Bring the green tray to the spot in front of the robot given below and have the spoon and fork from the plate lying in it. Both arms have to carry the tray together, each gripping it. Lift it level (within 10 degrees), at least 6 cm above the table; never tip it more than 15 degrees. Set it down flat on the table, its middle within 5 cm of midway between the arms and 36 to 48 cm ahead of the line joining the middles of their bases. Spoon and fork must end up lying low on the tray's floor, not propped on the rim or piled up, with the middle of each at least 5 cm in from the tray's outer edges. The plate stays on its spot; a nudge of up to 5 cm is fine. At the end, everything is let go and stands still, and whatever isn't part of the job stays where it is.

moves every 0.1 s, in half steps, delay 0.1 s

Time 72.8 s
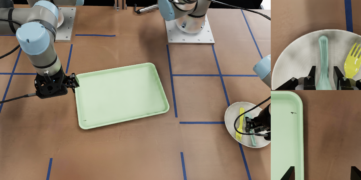C560 R437682349500600499403500476087 L627698321500600500401500512030

R466484502 L500502500500500500475
R468482502 L500500500500500500479
R468482502 L500498500500500500480
R468480502 L500494500500500500484
R468478502 L500482500500500500485
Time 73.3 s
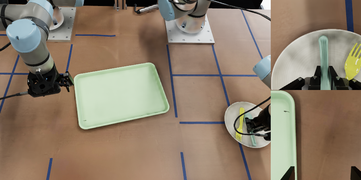C560 R432680349500600499403500476087 L627698321500600500401500512016

R466476502 L500470500500500500485
R466476500 L500458500
R466474500 L500450498
R472478500 L500456500
R472476498 L500454500
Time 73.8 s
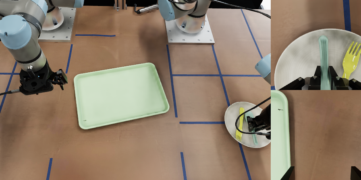C560 R428676349500600500403500476087 L627695321500600500401500512016

R472474500 L500454500
R470470498 L500450500
R468468500 L500448498
R472472500 L500454498
R480480500 L500466498
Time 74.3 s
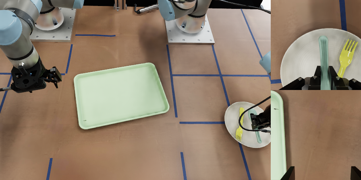C560 R423673349500600500403500476087 L627688321500600500401500512016

R486488500 L500476498
R492492500 L500486500
R496496500 L500490500
R498496500 L500492500
L502494500
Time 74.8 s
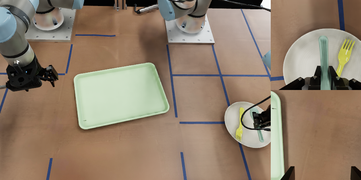C560 R421671349500600500403500476087 L627685321500600500401500512016

L502496500
L502496500
hold
hold
L492500498
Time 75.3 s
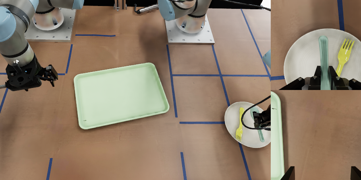C560 R421671349500600500403500476087 L627685321500600500401500512016

L470502492
L434502484500496500490
L388502475500492500490
L340502471500488500490
L294502473500486500490
L254502479500484500490
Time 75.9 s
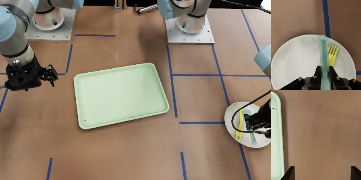C560 R421671349500600500403500476087 L615684318500600500400500509016

L300502487500488500490
L276502497500486500490
L252502511500484500490
L298502513500486500490
L266504529500484500490
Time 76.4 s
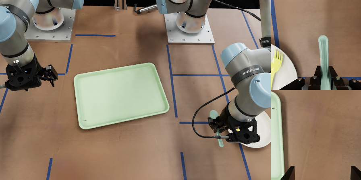C560 R421671349500600500403500476087 L582684316501600500400501501016

L244504547500482500490
L292504543500486500490
L268502563500484500490
L254502583500482500490
L302502571500486500490
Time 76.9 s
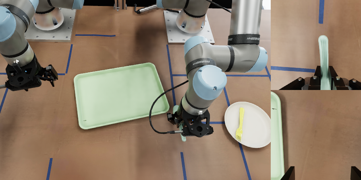C560 R421671349500600499403500476087 L547685321501600500400501493016

L286502591500484500490
L281502607500484500490
L273502625500484500490
L321502603500486500490
L331502611500486500490
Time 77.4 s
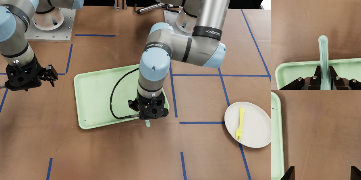C560 R421671349500600499403500476087 L514684335501600500401501485016

L347502611500488500490
L359502609500488500490
L377502601500490500490
L408502580500492500490
L440502554
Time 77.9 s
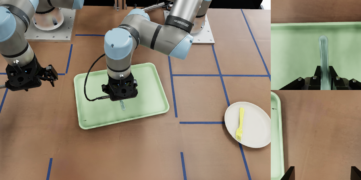C560 R421671349500600500403500476087 L492684351501600500402500478016

L466502532
L482502518
L492504510
L496504506
hold
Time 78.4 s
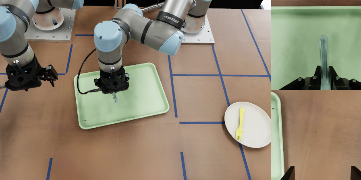C560 R421671349500600500403500476087 L486684356501600500403500476016

hold
hold
L504500498
L502500496
hold
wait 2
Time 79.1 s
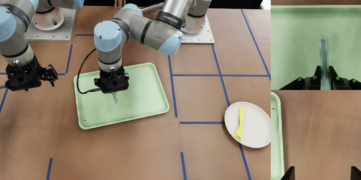C560 R421671349500600500403500476087 L486685357501600500403500477016

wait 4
L500512502
L500524502
L500526502
L500534502
L500538502
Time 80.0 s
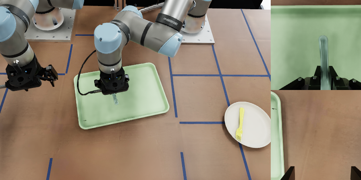C560 R421671349500600500403500476087 L486687356501600500403501477016

L500534502
L500538502
L500540502
L500544502
L500538502
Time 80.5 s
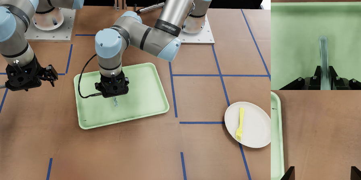C560 R421671349500600500403500476087 L486692356501600500403501477016

L500534502
L500532502
L500526502
L500522502
L500514502500500500515
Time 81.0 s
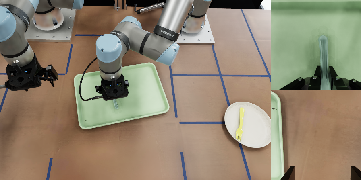C560 R421671349500600500403500476087 L486697356501600500403501477016

L500508502500500500515
L500504502500500500515
L502500502500500500515
L500486502500500500514
L500474502
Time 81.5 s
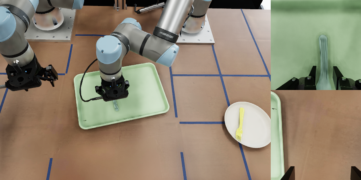C560 R421671349500600500403500476087 L486698356501600500403501477030

L500462500
L500452498
L500454498
L500454498
L500452498
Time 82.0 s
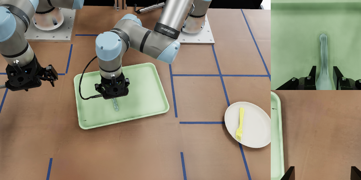C560 R421671349500600500403500476087 L486694357501600500403501476031

L500450498
L500448498
L500452500
L500464500
L500474500
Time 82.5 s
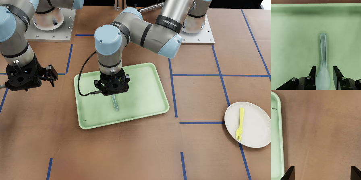C560 R421671349500600500403500476087 L486687357501600500403501476031

L498484498
L498490498
L498492498
L500494498
L500494500
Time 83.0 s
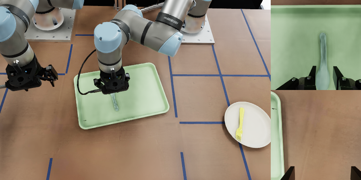C560 R421671349500600500403500476087 L486685356501600500403501476031

hold
hold
hold
hold
hold
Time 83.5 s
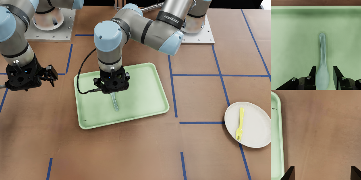C560 R421671349500600500403500476087 L486684356501600500403500476031

hold
L504502498
L518502486500504500500
L538502470500506500500
L564502448500510500500
L592500428500514500500
L622500413500518500500
L653500401500522500500
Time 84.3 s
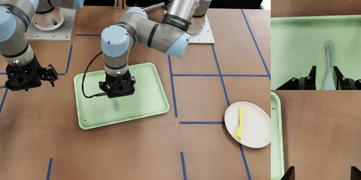C560 R421671349500600500403500476087 L493685351501600500402501480031

L679500393500526500500
L705500391500530500500
L727500393500532500500
L747500399500534500500
L694498425500526500500
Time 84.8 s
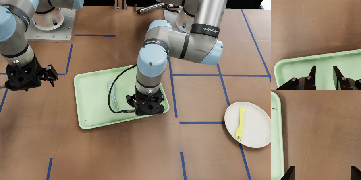C560 R421671349500600500403500476087 L520685335501600500400501494031

L704498433500528500500
L716498443500528500500
L742500449500532500500
L762500459500534500500
L706500473500526500500
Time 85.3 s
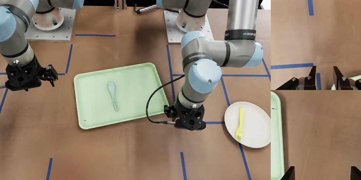C560 R421671349500600500403500476087 L553685325501600500400501510031

L708500485500526500500
L706498495500526500500
L716498505500528500500
L720498513500528500500
L710498521500526500500
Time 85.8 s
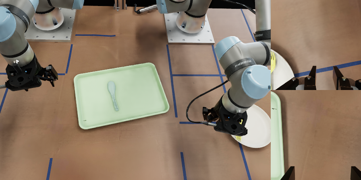C560 R421671349500600500403500476087 L586685323500600500403500524031

L690500527500524500500
L662500529500520500500
L630500527500516500500
L594500520500512500500
L562498514500508500500
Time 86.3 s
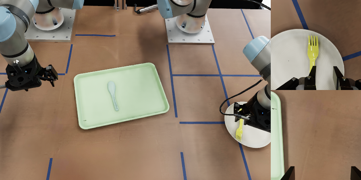C560 R421671349500600500403500476087 L612685326500600500407500536031

L536498508
L520498504
L510500502
L504500500
hold
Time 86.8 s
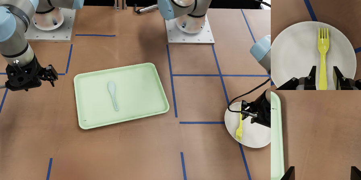C560 R421671349500600500403500476087 L618685328500600500408500538031

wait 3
L500512500
L498524500
L498526500
L498536502
L498542502500498500500
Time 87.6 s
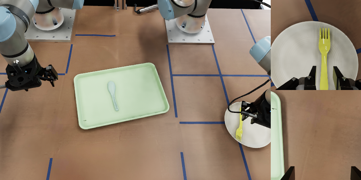C560 R421671349500600500403500476087 L619686327500600500408500538031

L498536502
L498540502
L498542502
L498546502
L498544502
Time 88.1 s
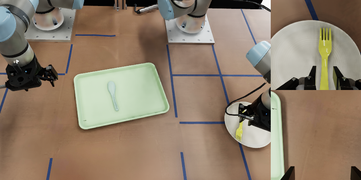C560 R421671349500600500403500476087 L619691327500600500407501537031

L498542502
L498534502
L498528502
L498520504500500500491
L498516504500500500491
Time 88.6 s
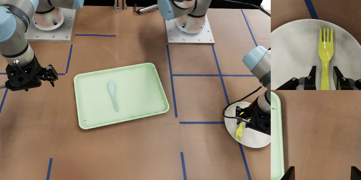C560 R421671349500600500403500476087 L619697327501600500407501537031

L498510502500500500482
L498508502500500502482
L498506502500500502477
L498504502500500502482
L498502502500500500483
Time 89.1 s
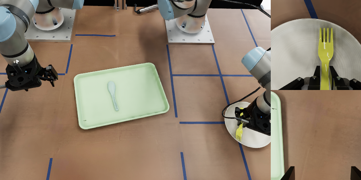C560 R421671349500600500403500476087 L619698327500600499407501537015

L498498502502500500487
L498486502502500500487
L498474502502500500487
L498462502
L500452498
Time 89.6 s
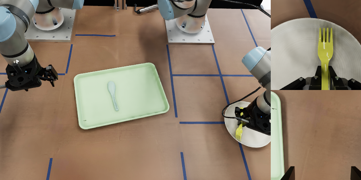C560 R421671349500600500403500476087 L618697328500600500407500537013

L500454498
L500454498
L500452498
L500450498
L502446498
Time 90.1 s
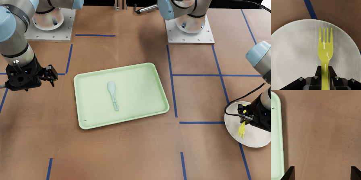C560 R421671349500600500403500476087 L618691328500600500407500537013

L502454498
L502464498
L500476498
L500484498
L500488498
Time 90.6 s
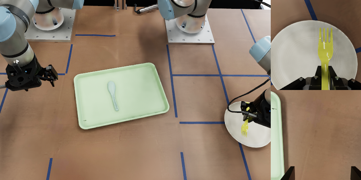C560 R421671349500600500403500476087 L618686328500600500407500537013

L500492496
L502492496
L500494496
L500496498
hold
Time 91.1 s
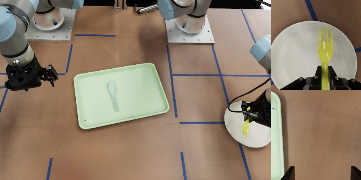C560 R421671349500600500403500476087 L618685328500600500407500537013

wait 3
L494502500
L476502498500496500490
L448502494500492500490
L414500490500488500490
L378500489500484500490
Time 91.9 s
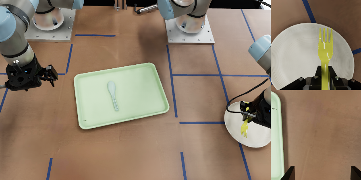C560 R421671349500600500403500476087 L616685327500600500407500536013

L342500491500478500490
L310500495500474500490
L284502505500470500490
L262502517500468500490
L246502531500464500490
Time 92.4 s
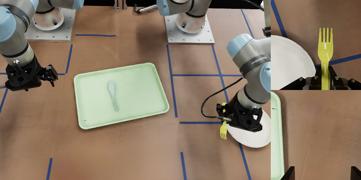C560 R421671349500600500403500476087 L592684326500600500403500525013

L236502547500462500490
L298500541500472500490
L296500555500470500490
L296500567500470500490
L282502585500466500490
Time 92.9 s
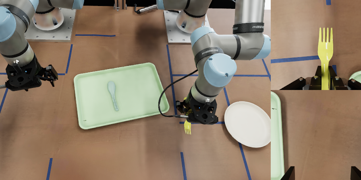C560 R421671349500600500403500476087 L556684331501600500400501508013

L273502601500464500490
L279502611500464500490
L293502617500466500490
L315502617500468500490
L339502613500472500490
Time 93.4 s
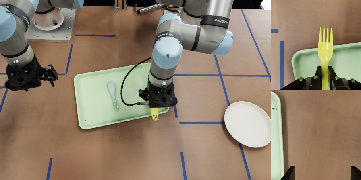C560 R421671349500600500403500476087 L524685345501600500401501490013

L365500601500476500490
L394500585500482500490
L426500564500486500490
L454502542500492502490
L474502526
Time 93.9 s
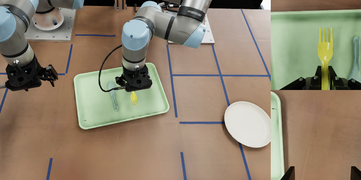C560 R421671349500600500403500476087 L504684359501600500402501478013

L486502514
L494502508
L496502504
hold
hold
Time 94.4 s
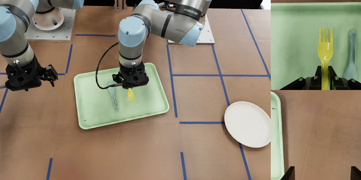C560 R421671349500600500403500476087 L502685362500600500403500477013

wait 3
L502512500
L502524500
L502526500
L502534500
L502538500
L502534500
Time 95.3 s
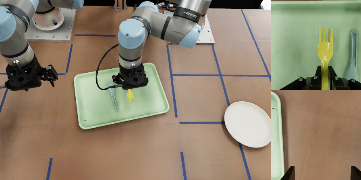C560 R421671349500600500403500476087 L502687362500600500403500477013

L502538500
L502542500
L502546500
L502538500
L502536500
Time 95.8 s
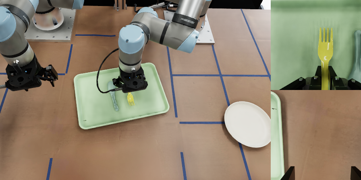C560 R421671349500600500403500476087 L502693362500600500403500477013

L502532500
L502528500
L502522500
L500516500500500498521
L500510500500500498521
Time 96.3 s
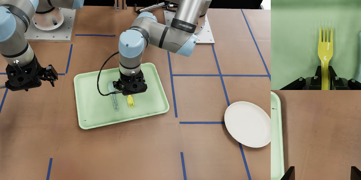C560 R421671349500600500403500476087 L502697362500600500403500477013

L500504500500500498521
L500500500500500500521
L500486498500500500519
L500474498
L500464498
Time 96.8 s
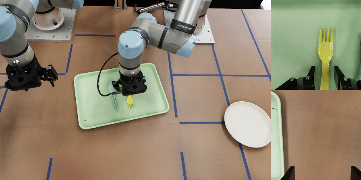C560 R421671349500600500403500476087 L502698362500600500403500477034

L500454498
L500456498
L500454498500498500540
L500454498500498500540
L500450500500498500540
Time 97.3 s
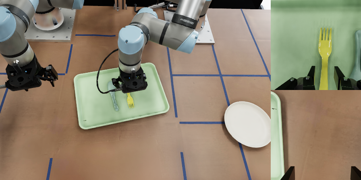C560 R421671349500600500403500476087 L502692362500600500403500477034

L500450500500500500540
L500454500500500500540
L500454498500500500531
L500452498500500500516
L500450498500500500514
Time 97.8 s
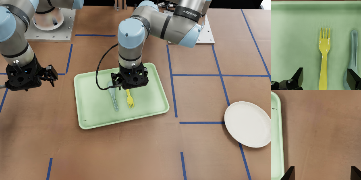C560 R421671349500600500403500476087 L502685362500600500403501476076

L500448500500500500510
L500454500
L500466500
L500476500
L500486500
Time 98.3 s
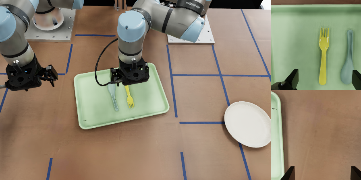C560 R421671349500600500403500476087 L502679362501600500403501476088

L500492498
L500494498
L500496498
hold
hold
hold
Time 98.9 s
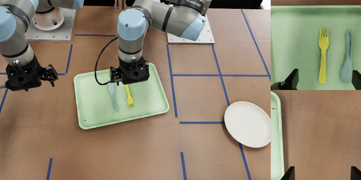C560 R421671349500600500403500476087 L502678362501600500403501476088

hold
hold
hold
hold
hold
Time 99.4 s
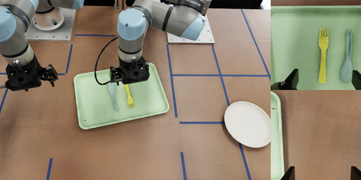C560 R421671349500600500403500476087 L502678362500600500403501477088

hold
hold
hold
hold
hold
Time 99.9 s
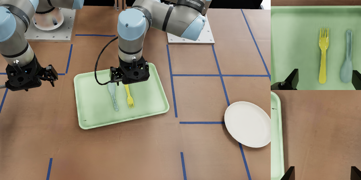C560 R421671349500600500403500476087 L502678362500600500403501477088

hold
hold
hold
hold
hold
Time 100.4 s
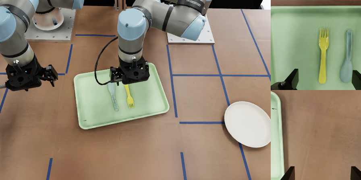C560 R421671349500600500403500476087 L502678362500600500403500477088

done
